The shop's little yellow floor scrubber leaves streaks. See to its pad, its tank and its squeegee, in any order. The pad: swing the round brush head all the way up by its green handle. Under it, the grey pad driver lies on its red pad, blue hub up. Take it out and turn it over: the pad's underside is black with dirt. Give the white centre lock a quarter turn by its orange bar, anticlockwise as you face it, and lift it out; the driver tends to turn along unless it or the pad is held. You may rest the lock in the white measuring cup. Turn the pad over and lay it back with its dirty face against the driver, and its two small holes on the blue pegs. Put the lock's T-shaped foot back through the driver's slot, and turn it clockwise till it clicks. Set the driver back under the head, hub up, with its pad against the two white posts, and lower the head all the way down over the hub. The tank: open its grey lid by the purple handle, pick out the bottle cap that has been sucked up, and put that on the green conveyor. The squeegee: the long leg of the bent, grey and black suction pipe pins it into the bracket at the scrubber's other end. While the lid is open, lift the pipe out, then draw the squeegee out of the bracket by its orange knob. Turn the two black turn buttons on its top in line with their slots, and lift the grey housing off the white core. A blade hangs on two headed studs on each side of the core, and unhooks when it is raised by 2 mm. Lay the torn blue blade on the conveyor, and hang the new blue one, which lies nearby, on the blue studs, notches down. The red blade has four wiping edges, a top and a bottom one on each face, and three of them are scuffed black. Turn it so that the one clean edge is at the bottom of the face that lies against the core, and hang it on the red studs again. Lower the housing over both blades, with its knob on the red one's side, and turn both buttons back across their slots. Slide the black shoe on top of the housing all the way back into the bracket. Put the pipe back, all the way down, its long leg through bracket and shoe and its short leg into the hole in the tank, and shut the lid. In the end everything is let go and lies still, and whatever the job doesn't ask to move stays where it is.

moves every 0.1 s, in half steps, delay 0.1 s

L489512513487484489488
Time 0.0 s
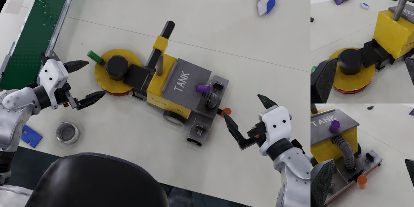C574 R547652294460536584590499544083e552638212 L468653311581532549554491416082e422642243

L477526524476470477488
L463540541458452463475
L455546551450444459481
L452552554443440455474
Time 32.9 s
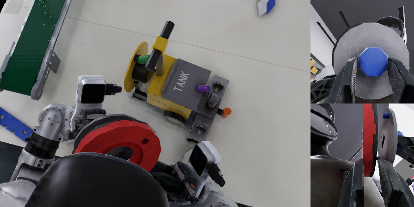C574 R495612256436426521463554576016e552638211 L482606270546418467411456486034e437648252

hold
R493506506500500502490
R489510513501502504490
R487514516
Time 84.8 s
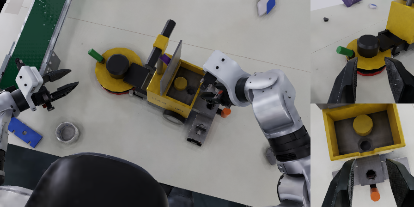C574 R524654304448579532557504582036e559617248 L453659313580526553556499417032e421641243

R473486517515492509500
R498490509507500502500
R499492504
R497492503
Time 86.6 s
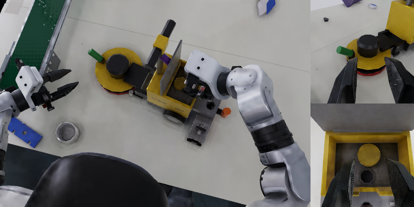C574 R517658308441575530544499590036e555622251 L453659313580526553556499417032e421641243

R493516506
R491512506
R493512506
R493512506
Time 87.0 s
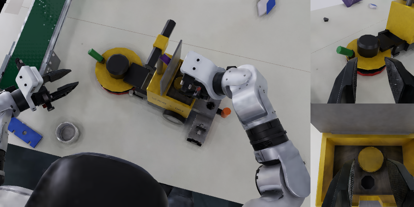C574 R515661309440575529543500590036e553624253 L453659313580526553556499417032e421641243

R492514508
R495510505
R499506502
R502502501499500496483
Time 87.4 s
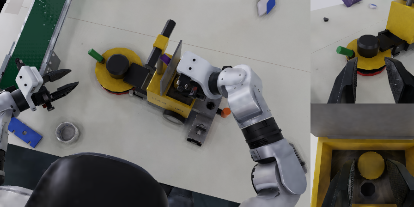C574 R514663309440575529543500590036e552624253 L453659313580526553556499417032e421641243

R502502501499500496483
R502504501500500498489
R502504501500502498489
R502502501500502498489
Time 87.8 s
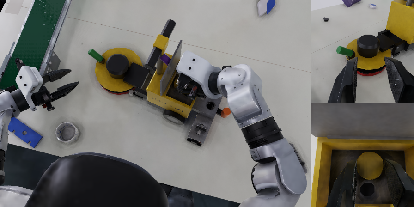C574 R514662310440575529543499590030e552624253 L453659313580526553556499417032e421641243

hold
hold
hold
hold
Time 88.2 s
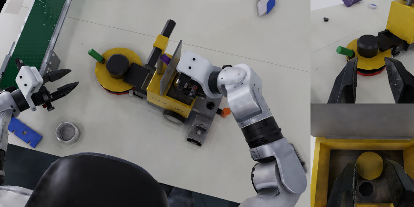C574 R514662310441575529543499590030e553624253 L453659313580526553556499417032e421641243

hold
R503482497
R507460494
R508442492
R504432491501498506490
R496440462501500518490
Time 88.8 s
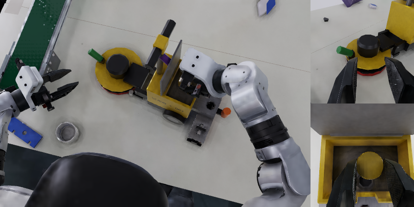C574 R517656309443577529545499589030e555622251 L453659313580526553556499417032e421641243

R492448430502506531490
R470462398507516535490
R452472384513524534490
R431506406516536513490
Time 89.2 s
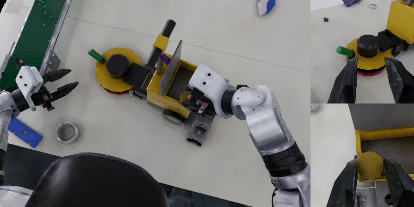C574 R515654295435569533552508585030e559625241 L453659313580526553556499417032e421641243

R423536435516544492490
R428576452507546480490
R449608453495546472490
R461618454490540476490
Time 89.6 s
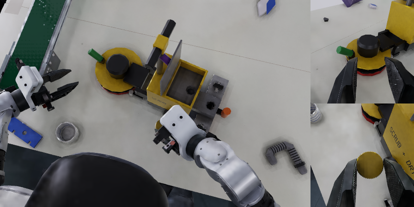C574 R502663283448568553573503568030e550641229 L453659313580526553556499417032e421641243

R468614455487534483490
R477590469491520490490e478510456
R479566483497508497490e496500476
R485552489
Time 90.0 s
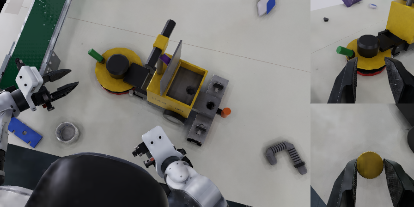C574 R499682277468576556585497553030e540648221 L453659313580526553556499417032e421641243

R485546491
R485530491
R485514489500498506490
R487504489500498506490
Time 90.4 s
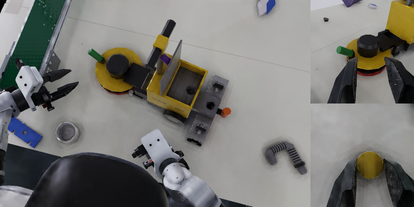C574 R499689277470576557585495552030e541647220 L453659313580526553556499417032e421641243

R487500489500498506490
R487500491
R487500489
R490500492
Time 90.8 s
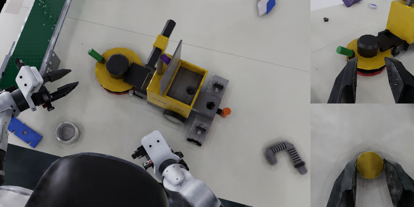C574 R498689277469576557585496552030e541647219 L453659313580526553556499417032e421641243

R493498496
R495498497
hold
hold
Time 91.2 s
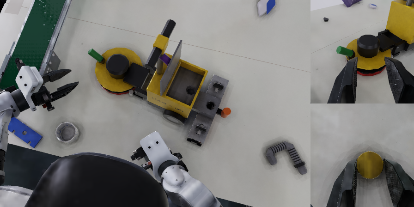C574 R497689276467576557585498552030e541647219 L453659313580526553556499417032e421641243

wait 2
R500500500500500500514
R500500500498500500509
R500500500498500500505
hold
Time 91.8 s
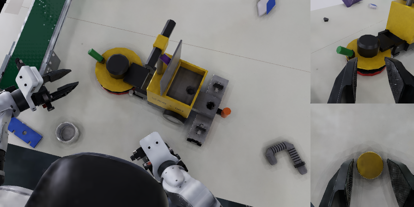C574 R497689276467576557585498553039e541647219 L453659313580526553556499417032e421641243

hold
hold
R508482490 L527512477497514513500
R517466477 L553526456496528526500
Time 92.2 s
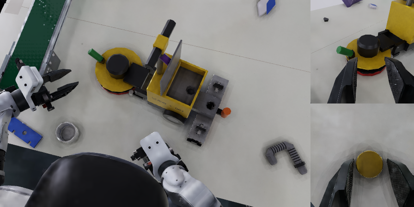C574 R497689276467576556585498553038e542647218 L454659312581527553555499416032e421640243

R537452476503500505500 L582542427494546541500
R554448484504502509500 L595552414494554549500
R579436500513504517500 L603558401491560554508
R592424513519506526500 L601560396489562554508
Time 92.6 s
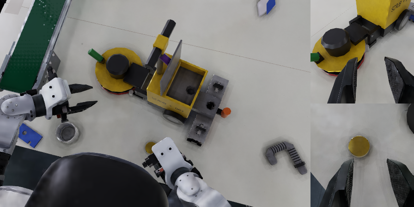C574 R507680271464574557585501552038e549639210 L469666298582551525525507403035e419639244

R607414522532508527493 L601560394489560554507
R610410525540510529493 L598560392489558554500
R620412527552512524494 L584558400488550551500
R628416525559512522500 L568554410487544547500
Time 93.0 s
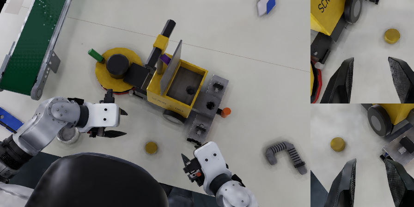C574 R524668272456556570587509548031e554628199 L488674283567574496488505401042e422639254

R621434512557508514500 L536536441491526531500
R613450506556508510500 L510524466494512518500
R574474498534506504500 L497512486498502507500
R542490495514504498500 L501502496
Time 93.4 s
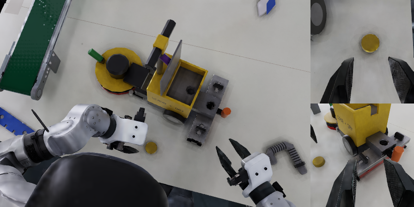C574 R539660274454530584588503547030e551627194 L492678276556582485476499403042e428640261

R518496497
R514498498
R514500498
R514500498
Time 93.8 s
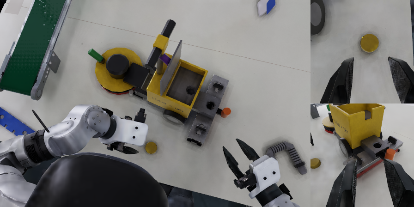C574 R541658274454527585588501547030e551628194 L492678275555582485476499403042e428640261

R510500499
R506500499
hold
hold
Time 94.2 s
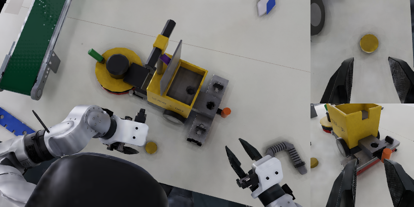C574 R543658274455527585589501546030e551628194 L492678275555582485476499403042e429640261

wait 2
L512516499
L523532494
L518530497
L515528500
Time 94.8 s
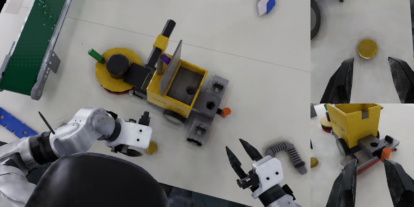C574 R543658274455527585589501546030e551627194 L495682274556582484476498403042e431642261

L515526502
L517526502
L511522503
L509518502
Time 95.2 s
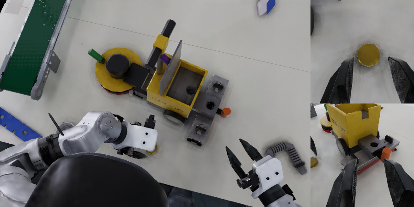C574 R543658274455527585589501546030e551627194 L497685273555582484476498403042e433643260

L509514502
L511514501
L511514501
L511514501
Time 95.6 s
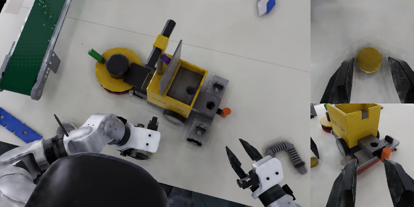C574 R543658274455527585589501546030e551627194 L499688273555582484476498403042e435644260

L507510504
L503506505
L499504504
L497504503500500502478
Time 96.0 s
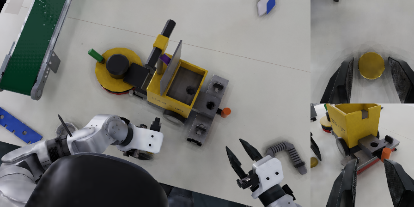C574 R543658274455527585589501546030e551627194 L500689273556581485475499403042e436645260

L497504503500498502478
L496504501499500502487
L496504501499500502491
L496504501499500502491
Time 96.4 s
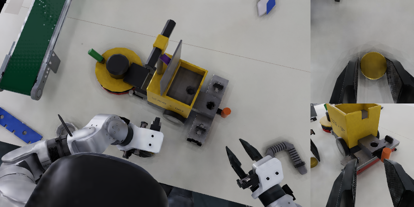C574 R543658274455527585589501546030e551627194 L500689273556582485475499403030e436645260

L496504501500498500491
L496504501
L496504501
L496504501
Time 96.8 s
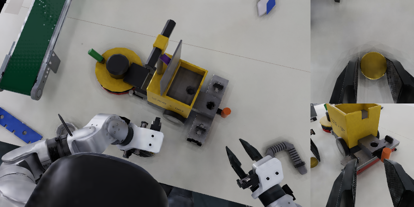C574 R543658274455527585589501546030e551627194 L501689273556581485475500403030e436645260

L496504499
L496504499
L496504499
L496504499
L496504499
L494478500
L494452501
L468438519498486500490
L446436539500476498490
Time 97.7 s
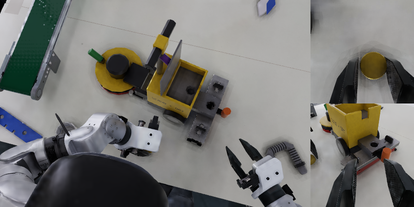C574 R543658274455527585589501546030e551627194 L498684274554583487478499403030e432643260

L410442560500462498490
L396440570501454498490
L385440581503448497490
L386438585505446497490
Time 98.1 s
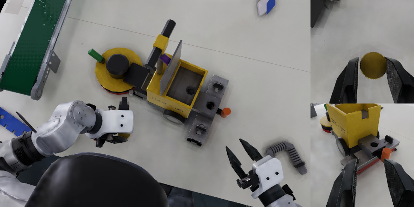C574 R543658274455527585589501546030e551627194 L479677285554584500505496400030e423638257

L380442589505444497490
L376442590508442498490
L370450589506438499490
L368452588506438499490
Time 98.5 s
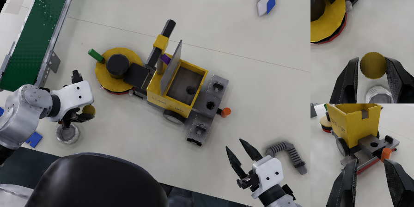C574 R543658274455527585589501546030e551627194 L457669298550585519538498408030e416632252

L361460585506434499490
L356464582506434499490
L359472578507434496490
L362476575507434496490
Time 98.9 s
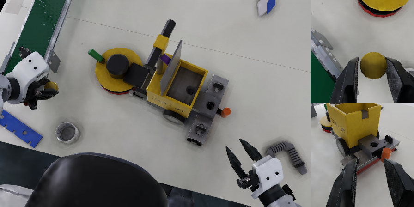C574 R543658274455527585589501546030e551627194 L434665312539584537571498429030e414629252

L391490557510448498490
L414504543508460500490
L451520525506480500490
L473528515504490501490
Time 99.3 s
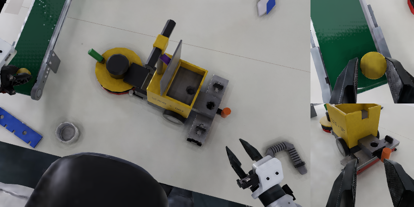C574 R543658274455527585589501546030e551627194 L420667319530583548586498449030e414629255

L487518507
L493504506
L493492506
L496492507
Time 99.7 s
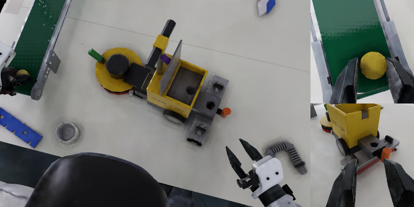C574 R543658274455527585589501546030e551627194 L419670319529583548587498450030e415630255

L495492505
L495490505
L495492505
L497492503
L497494503
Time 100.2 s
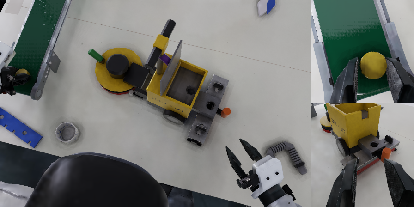C574 R543658274455527585589501546030e551627194 L419670320529582549587499450030e415630255

L499496502
hold
hold
L500498500500500500514
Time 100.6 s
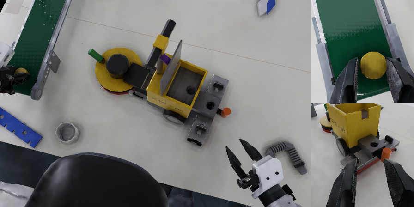C574 R543658274455527585589501546030e551627194 L419669320529582549587499450030e415630255

L500500500500500500513
L500500500500500500509
hold
hold
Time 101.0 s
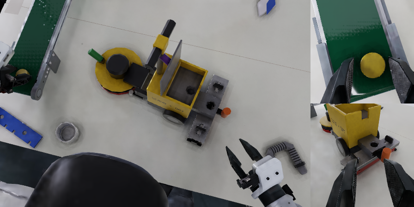C574 R543658274455527585589501546030e551627194 L419669320529582549587499450041e415630255

hold
R501508512494516500500 L496476493
R499514521485534498500 L492454485
R494524534473550499500 L522452480500514498500
R490530542467560498500 L555462482498528499500
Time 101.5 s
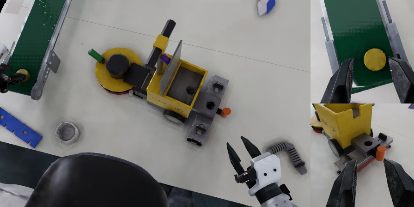C574 R544660277471534590595502530030e550629195 L417664318528583549586501449041e414628254

R491534546461566502500 L600478480498548499490
R490532542460568504500 L630488475496560499490
R489534536455566503500 L634494476497558497493
R485536529452562504500 L622498477497552495500
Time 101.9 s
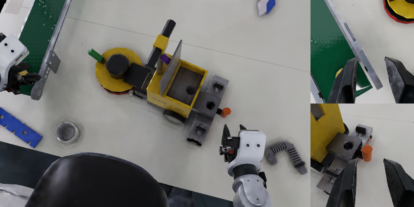C574 R545663286505549587599505491030e549635201 L433660316539583540570501429032e413626255

R482532519453550504500 L572504484497530495500
R484530508455540503500 L534506487495514497500
R489526497469522500500 L513506493497504497500
R491516496485506500500 L509502496
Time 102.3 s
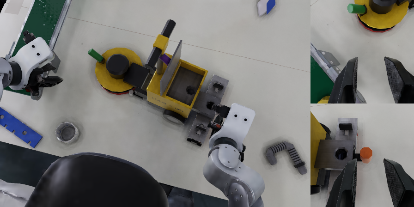C574 R544667291529567568591502459030e543646219 L444659314546582532557500418032e414626258

R495508495 L505502497
R490502501 L505502497
R490500502 L503502497
R491498504 L504500499
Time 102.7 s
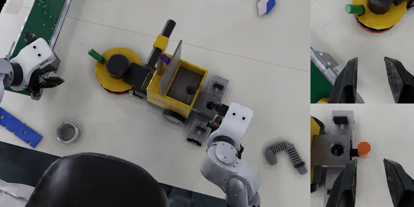C574 R544668290531570564590500457030e542647221 L445660314547582532556499417032e414626258

R493498504
R495498503
R497498503
hold
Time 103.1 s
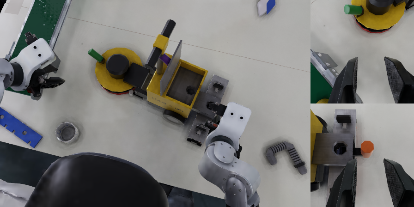C574 R543668290530570564591500458030e542647221 L445660314548582531556499417032e414626258

hold
hold
hold
R505512511
R509524520499500502500
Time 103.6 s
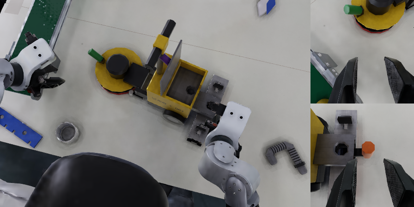C574 R543668291530570565591500458030e542647222 L445660314548582531556499417032e414626258

R514530521
R512522514
R511518512
R509514512
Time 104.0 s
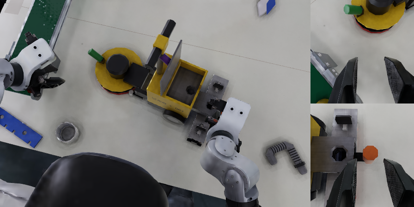C574 R544672294529571564591501459030e542647223 L445660314548582531556499417032e414626258

R512514514
R508510508
R508510508
R507510511
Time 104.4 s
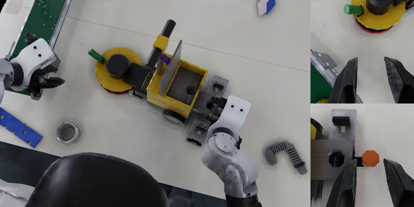C574 R545674295530571564591500458030e542647224 L445660314548582531556499417032e414626258

R507512513
R504512509
R499510504
R497506503
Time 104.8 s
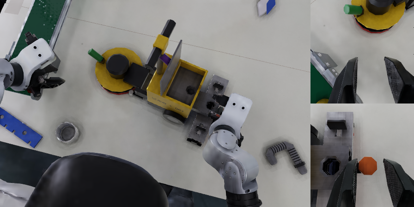C574 R547676297531571564590499457030e542647225 L445660314548582531556499417032e414626258

R496502501501498504479
R494502501501498504479
R500500500500500502488
R502500500500500502490
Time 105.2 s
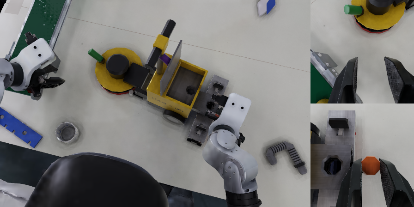C574 R546676297530571564591500458019e542647225 L445660314548582531556499417032e414626258

R502500500500500502490
R502500500500500502490
hold
hold
